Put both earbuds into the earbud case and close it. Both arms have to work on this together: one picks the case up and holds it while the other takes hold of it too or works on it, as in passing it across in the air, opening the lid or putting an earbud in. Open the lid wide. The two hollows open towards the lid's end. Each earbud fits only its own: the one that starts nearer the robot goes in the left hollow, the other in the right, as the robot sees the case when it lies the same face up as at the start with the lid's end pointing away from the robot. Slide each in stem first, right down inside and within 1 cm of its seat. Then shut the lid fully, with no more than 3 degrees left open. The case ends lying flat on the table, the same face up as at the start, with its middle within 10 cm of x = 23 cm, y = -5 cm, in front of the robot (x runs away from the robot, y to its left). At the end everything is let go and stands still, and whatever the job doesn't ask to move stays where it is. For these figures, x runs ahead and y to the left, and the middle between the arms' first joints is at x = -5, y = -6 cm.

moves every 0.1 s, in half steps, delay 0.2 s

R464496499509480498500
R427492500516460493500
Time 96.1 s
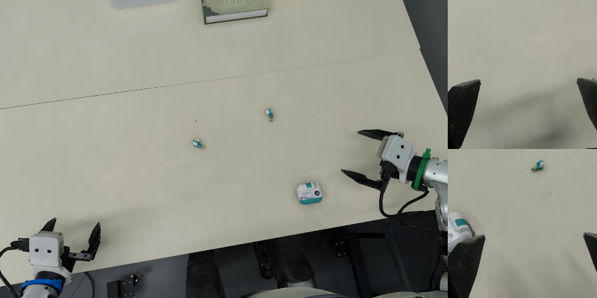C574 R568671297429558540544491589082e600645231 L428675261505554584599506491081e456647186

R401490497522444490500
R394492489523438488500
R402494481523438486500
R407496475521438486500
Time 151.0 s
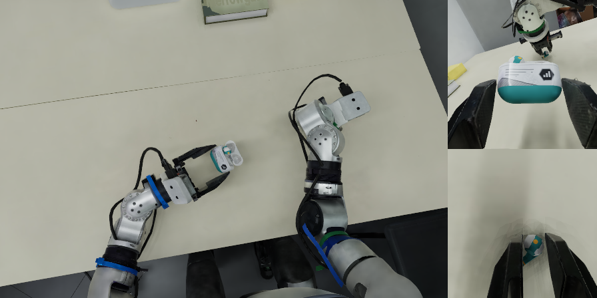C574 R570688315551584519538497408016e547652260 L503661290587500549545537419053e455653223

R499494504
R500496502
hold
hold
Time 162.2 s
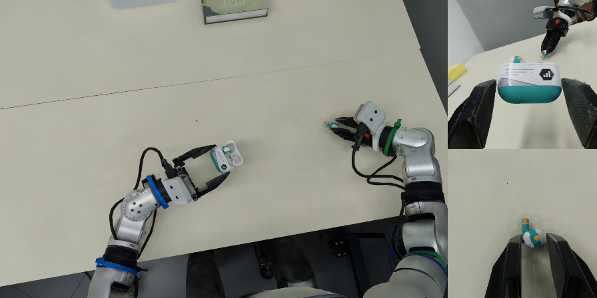C574 R565684318433561543554500584018e589647251 L503661290587500549545537419053e455653223

R389396486534448484500
R392408466533446480500
R393416452531444478500
R401428431529444475500
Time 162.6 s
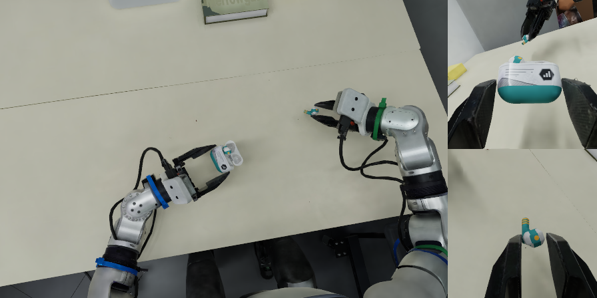C574 R547665318427559534529482594018e590642254 L503661290587500549545537419053e455653223

R408440419530444473500
R426458402526444471500
R436468391524444470500
R443488409519456477500
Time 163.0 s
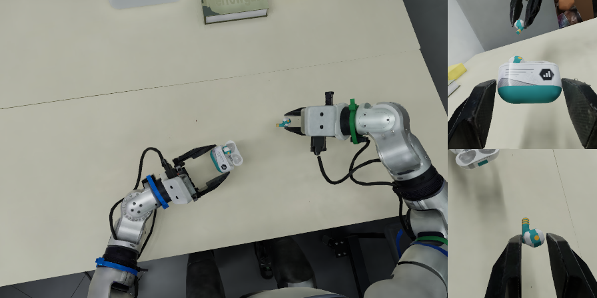C574 R530655306427566519494466594018e589638259 L503661290587500549545537419053e455653223

R440502433513470484500
R448514465508484491500
R456518485507494497500
R465520499
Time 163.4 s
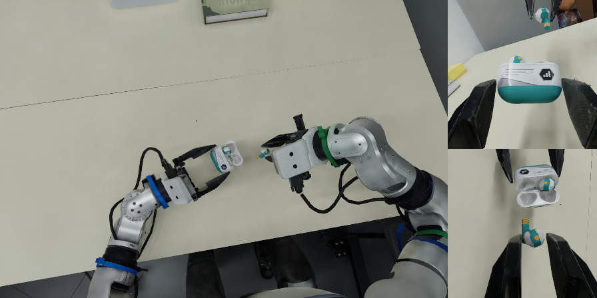C574 R519654291433574508467462586018e587636262 L503661290587500549545537419053e455653223

R469514502506498501500
R479504504506498501500
R490496508506500501500
R498490510
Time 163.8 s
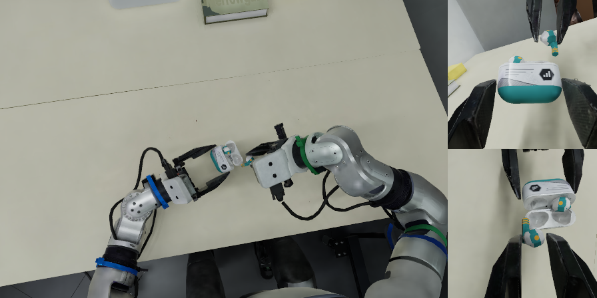C574 R513659289434575506465462585018e583638263 L503661290587500549545537419053e455653223

R498488508505500503500
R498486508505500503500
R498488508
R498488508
R499492506
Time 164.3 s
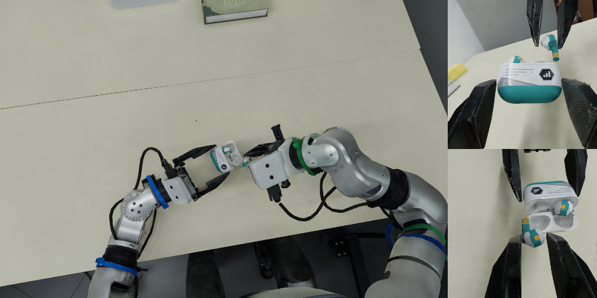C574 R512659289434575507464461585018e582638264 L503661290587500549545537419053e455653223

R499494504
hold
hold
hold
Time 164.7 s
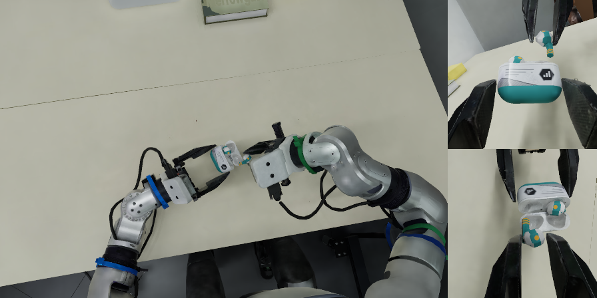C574 R512658290434574508465459584018e582638264 L503661290587500549545537419053e455653223

hold
R496504501
R491508502499500504500
R487510502
R488512500499500506500
R494512499
R496508499
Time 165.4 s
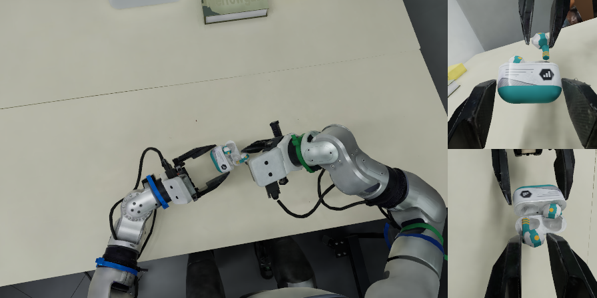C574 R511658290432573509466458584018e581639264 L503661290587500549545537419053e455653223

R498504498
R498504498
R498504498
R500506498
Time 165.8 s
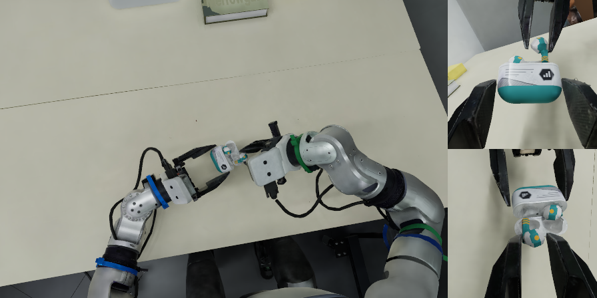C574 R510659290431572509467458584018e581639264 L503661290587500549545537419053e455653223

R500504498
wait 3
R498502498
R496502497
R495504497
R492502498
R492502498
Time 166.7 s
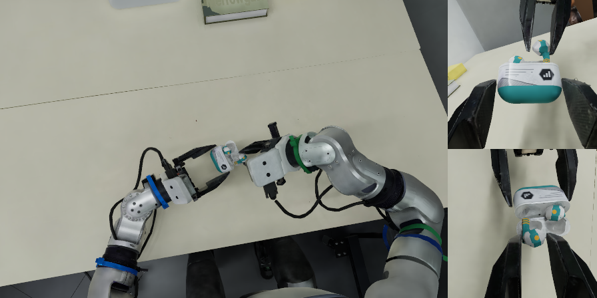C574 R510660290431572508467459585018e581640264 L503661290587500549545537419053e455653223

R492500498
R492500498
R492500498
R492500498
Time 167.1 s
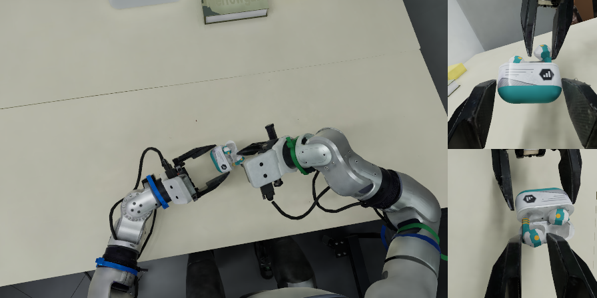C574 R509661290431572508467459585018e580640264 L503662290587500549545537419053e455653223

R492500498
R492500498
R493500496
R491500496
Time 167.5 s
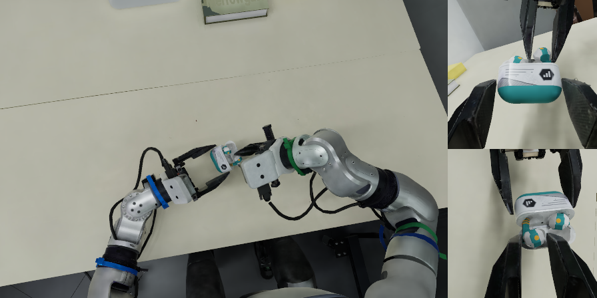C574 R508661289431572508467459585018e579641264 L503662290587500549545537419053e455653223

R491502496
R489502496
R491502496
R489502496
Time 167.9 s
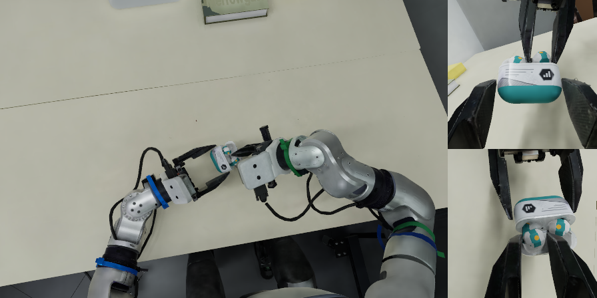C574 R506661289431572508467459585018e578641265 L503662290587500549545537419053e455653223

R489502496
R493502496
R495500495
R496500497
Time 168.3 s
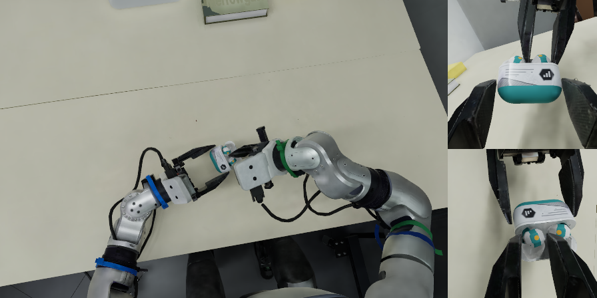C574 R505662289432572509467459585018e577641265 L502662290587500549545537419053e455653223

R497500495
R495500495
R497498495
R497498495
R497498495
R497500495502498500514
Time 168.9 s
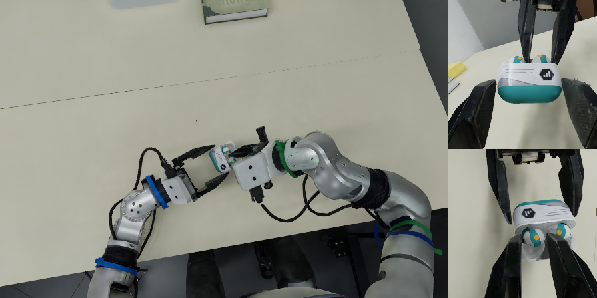C574 R505662289432573509467459585018e577641265 L502662290587501549546536419053e455653223

R497500495502498500506
R503498495
R509494496 L503498496
R515492497
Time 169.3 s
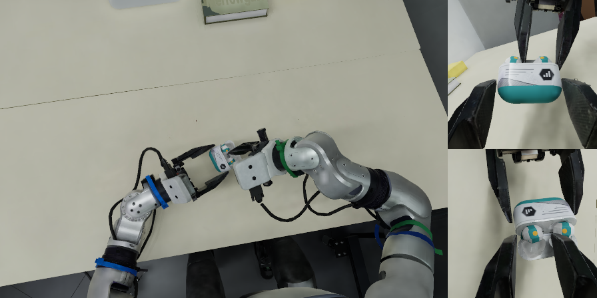C574 R505662289432573510468459585025e577641265 L502662290587500550546536419053e455653223

R518490502
R514494503 L496504501
R517494505 L493506503
R519494508 L493508503
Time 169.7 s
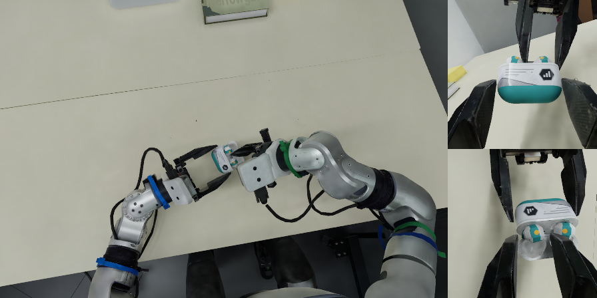C574 R506661289431572508466458584024e579641264 L503661290588498548545537419053e455653223

R517494507 L493508503
R515492505 L494506501
R515490505 L496506501
R515490505 L498504502
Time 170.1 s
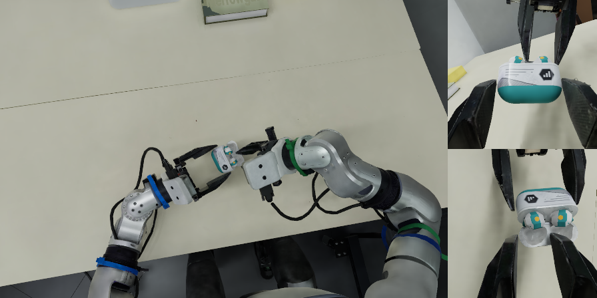C574 R509661290432573509466458584024e581640264 L503661290588499548545537419053e455653223

R508492502
R504496501
R504498501
R504498501
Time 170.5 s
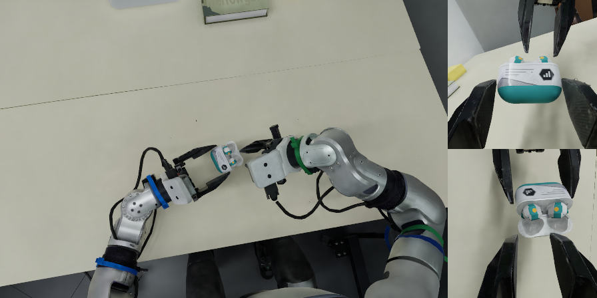C574 R511660290432572509466458584024e582639263 L503661290588500548545537419053e455653223

R504498501
hold
hold
hold
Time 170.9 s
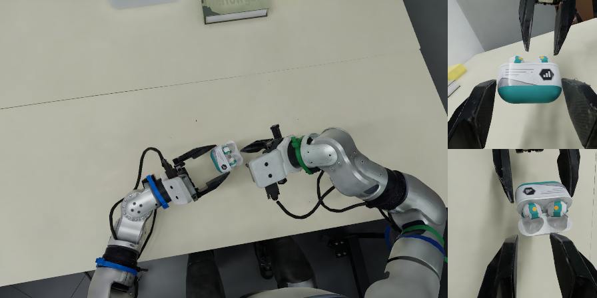C574 R511660290432572509467458584024e582639263 L503661290587500549545537419053e455653223

hold
R502492509496490501500
R503484517492482500500
R504494531489480504500
R503508535486480507500
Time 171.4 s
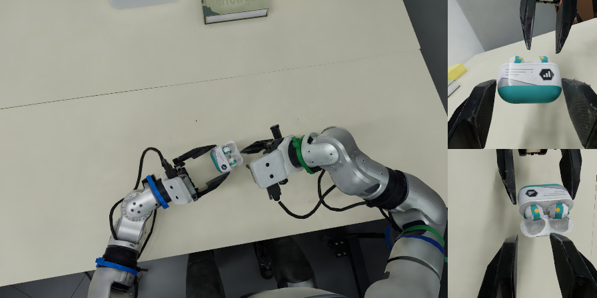C574 R511659290431572506463459583024e582639263 L503661290587500549545537419053e455653223

R504522529488486510476
R503524525492490511476
R503522515496494507489
R496520509497496505500
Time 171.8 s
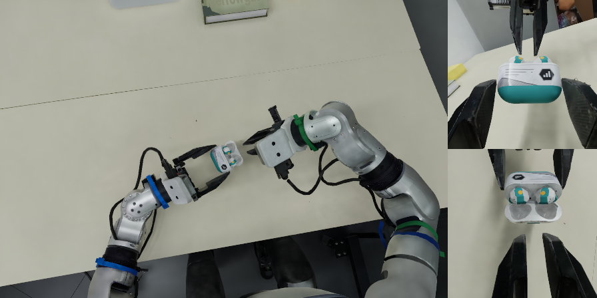C574 R512661295428570494457463582006e579639265 L503661290587500549545537419053e455653223

R493518505
R489518502497498504500
R493514503
R492510500
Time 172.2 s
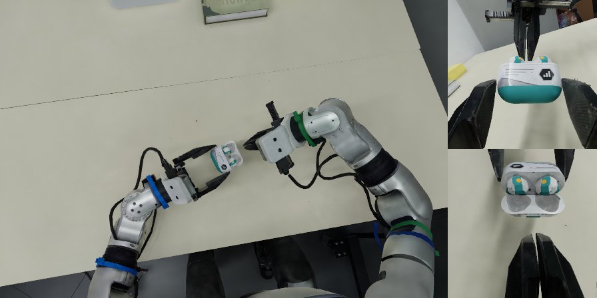C574 R511664297426567491456463582000e577641265 L503661290587500549545537419053e455653223

R488508498
R485508495
R489506496
R493504496
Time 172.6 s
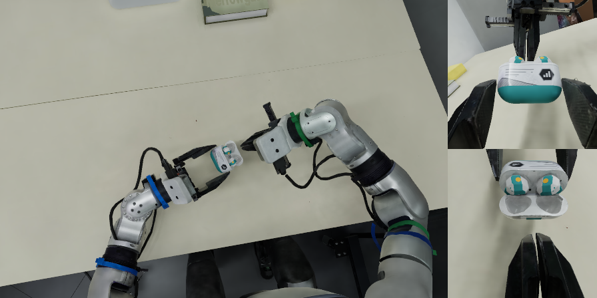C574 R510665297425566490457463582000e576642265 L503661290587500549545537419053e455653223

R495500497
R495500497
R495500497
R495500497
R496500497
R496498499
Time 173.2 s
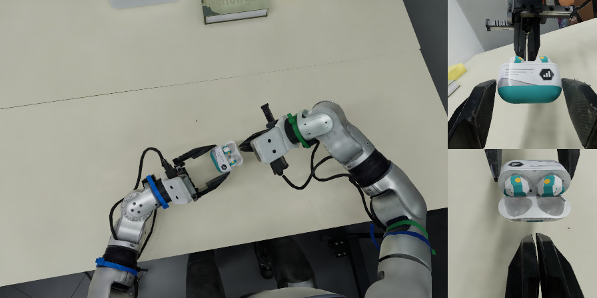C574 R509666297426566490457464582000e576642265 L503661290587500549545537419053e455653223

hold
hold
hold
hold
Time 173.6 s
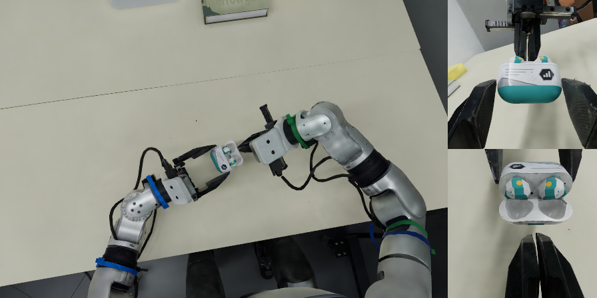C574 R509666296426566490456463582000e576642265 L503661290587500549545537419053e455653223

hold
R496494497
R493492493
R494488489
R494486489
R500482492
R503480495
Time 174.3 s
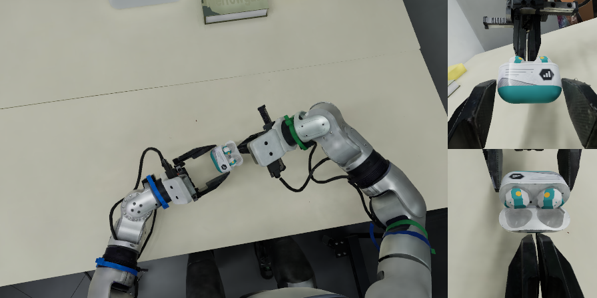C574 R508665295426566490456463582000e576642265 L503661290587500549545537419053e455653223

R502476492
R500476490
R496478489
R494480487
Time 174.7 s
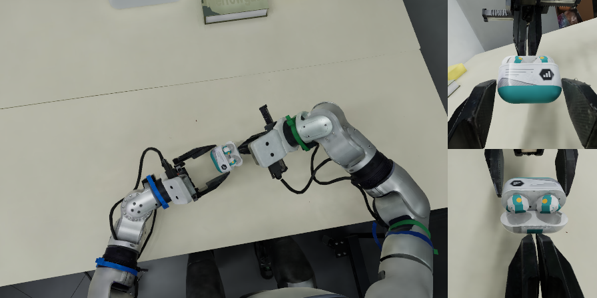C574 R508662294426567491456463582000e577641266 L503661290587500549545537419053e455653223

R492482488
R492484488
R492490490
R491494492
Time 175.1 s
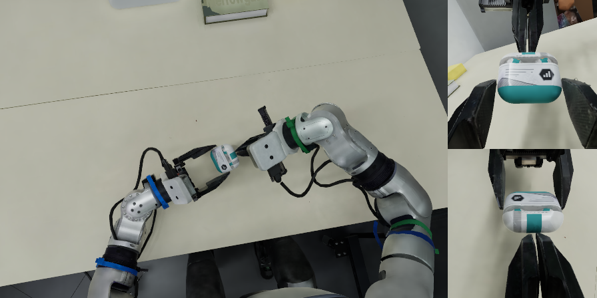C574 R507660293426567490456463582000e577640266 L503661290587500549545537419053e455653223

R493498495
R493498495
R495498495
R495496495
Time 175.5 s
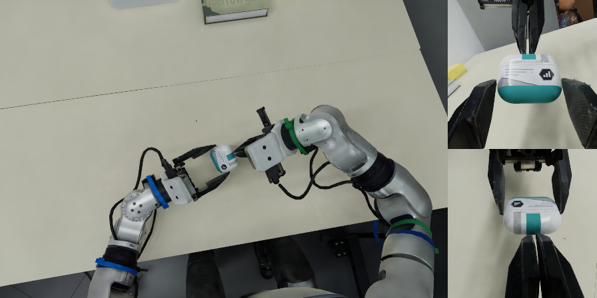C574 R507659292426567491457464583000e577640266 L503661290587500549546537419053e455653223

R495496495
R495496495
R495496495
R495498495
R497498495
R518488502
R541476510500500502500
R564480517492516500540 L505510497487496504490
R578494526484532497540 L509522494474490509490
R577504521478540496540 L512532492465486513490
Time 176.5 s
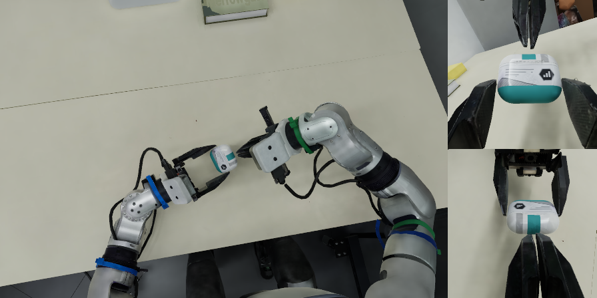C574 R509656292425566490456462582005e579639265 L503662290587500549546536419053e454653222

R571504522476542497540 L514536493462486515490
R569506522476546497538 L512536492460486515490
R569508522476546495523 L512536490460486515490
R571510520476546495508 L510534490460486517490
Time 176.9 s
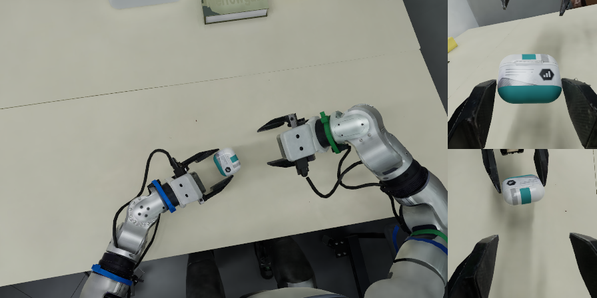C574 R521656295425566497473473593066e587637261 L504667289583517554549525417053e451650220

R573510521476546495500 L512534490462486517490
R575510521476546495500 L510538490460484517490
R571508520478544496500 L508542489462484515490
R552506516484532497500 L504532493473490511490
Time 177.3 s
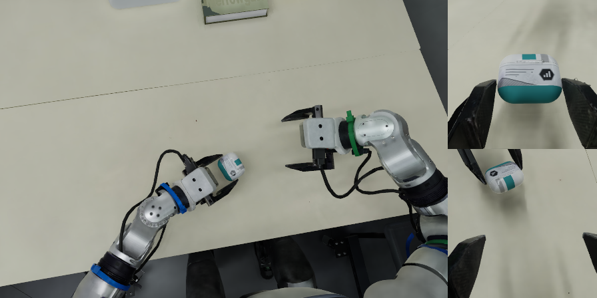C574 R532658298426567506496487599081e592636256 L507672287576536554554511417053e449647221

R548506514487528495500 L501534494482494507490
R548508514487528495500 L501534496489496504490
R554510515485530495500 L500534498491496504490
R544510513487524495500 L496530499493496505490
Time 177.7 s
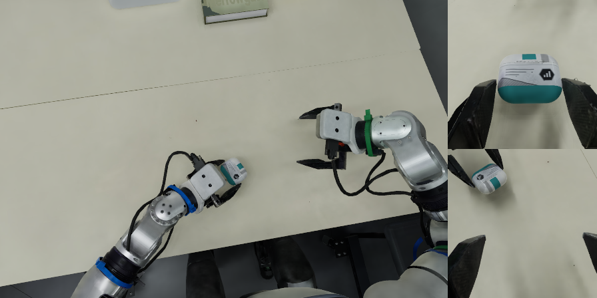C574 R539659300428569512512496599081e595635254 L508677286571548552558502419053e450647224

R534508513491518496500 L496528501495496503490
R529508510495514495500 L495524503
R525506509497510495500 L495522503
R523506509497510495500 L496520501
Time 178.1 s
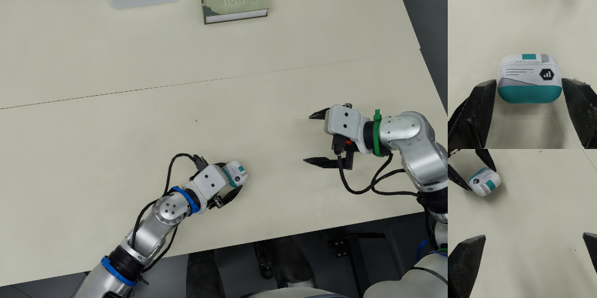C574 R543659300430570514520500598081e596634253 L508682285569551551559499420053e451648224

R521508508497508495500 L496520501
R521508506497508495500 L496518501
R517506505498506498500 L496512501
R511504504 L498508502
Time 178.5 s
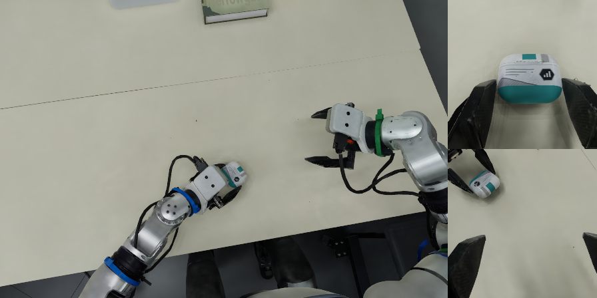C574 R544659301430570515522501598081e596634252 L508685286569551552560499420053e452649224

R505500503 L498504500
L498504500
hold
hold
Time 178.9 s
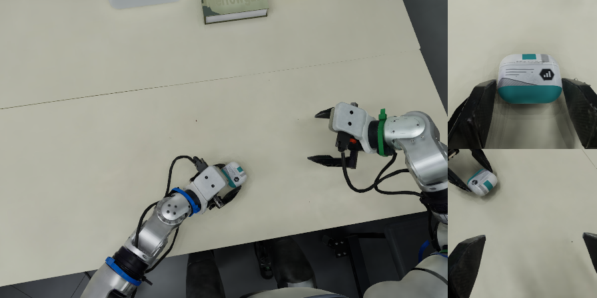C574 R545660301431571516524501597081e596633252 L508686286569551552560500420053e452650224

hold
L498506502
L498508502
L498510500
L500510500
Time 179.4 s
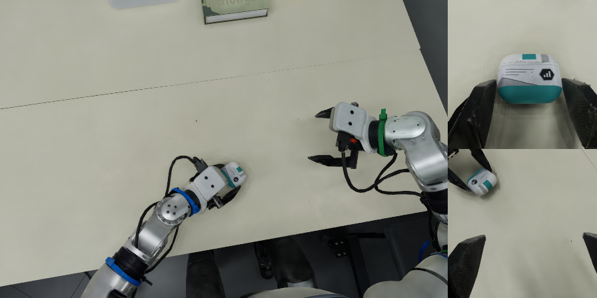C574 R545660301431571516524501597081e596633252 L508686286568552552560500420053e452650223

L500510500
L500510500
L500512500500500502490
L498516500
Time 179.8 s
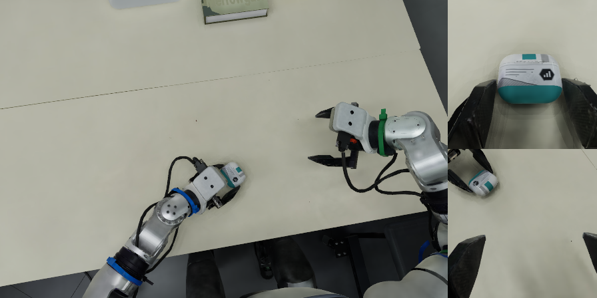C574 R545660301431571516524501597081e596633252 L507688286568551552560500420053e453651223

L500500500500500500490
L500500500
hold
hold
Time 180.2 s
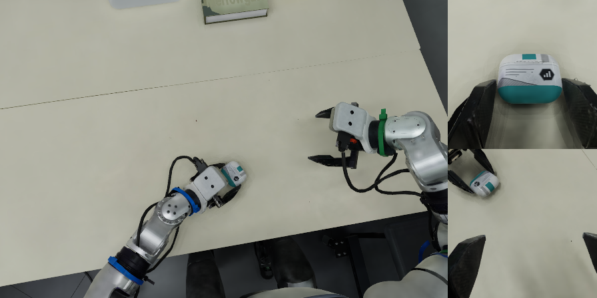C574 R545660301431571516524501597081e596633252 L508688287569550552560501420053e453651223

hold
L500502500500500500519
L498502500500500500519
L498500500500500500516
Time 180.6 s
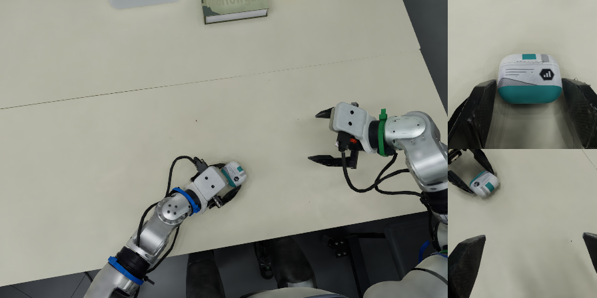C574 R545660301431571516524501597081e596633252 L508688286569550552560501420054e453651223

hold
hold
hold
hold
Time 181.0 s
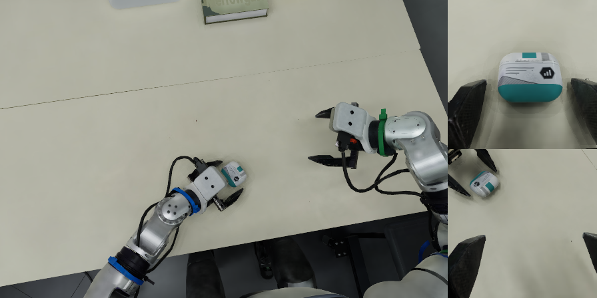C574 R545660301431571516524501597081e596633252 L508688286569550552560501420071e453651223

L496484497500500500510
L493468495500500500510
L482442486500500498506
L477424481
L468410475
L469404469
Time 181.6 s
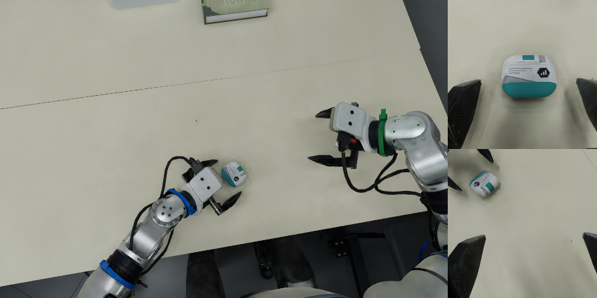C574 R545660301431571516524501597081e596633252 L505682285569551552560502420080e450647222

L480434480
L498464491
L504490499
hold
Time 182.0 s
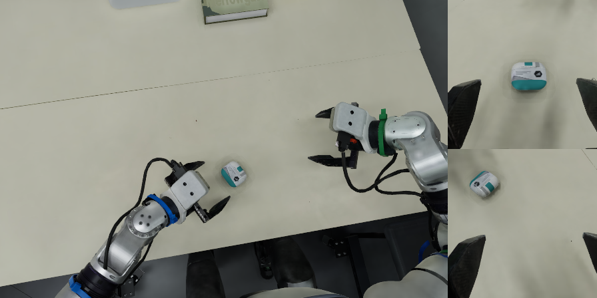C574 R545660301431571516524501597081e596633252 L500669281568550553560502420080e444638217

hold
hold
hold
hold
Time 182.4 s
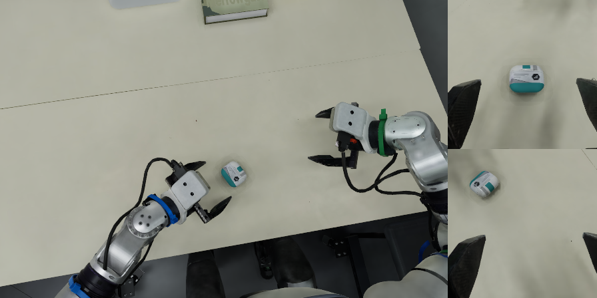C574 R545660301431571516524501597081e596633252 L500669281569550552560501420080e444638217

hold
hold
hold
hold
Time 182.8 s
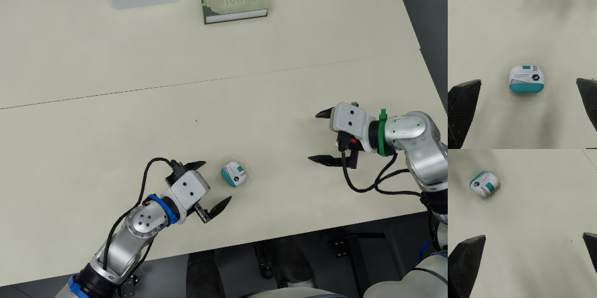C574 R546660301431571516524501597081e596633252 L500669281569550553560501420080e444638217

hold
hold
hold
hold
